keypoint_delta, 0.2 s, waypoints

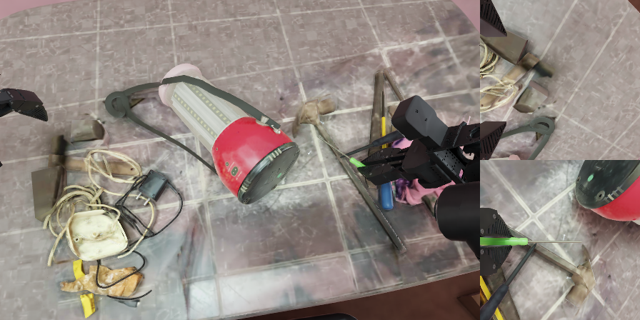R 248 718 280, -41 88 22, 51 2 86, 9. L -364 609 291, 14 94 30, 73 -31 62, 103. Camera 761, 0 92 38, 100 0 0

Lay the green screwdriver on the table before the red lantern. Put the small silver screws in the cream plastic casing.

R500479503507501511497500495 L500500500503499503497501497
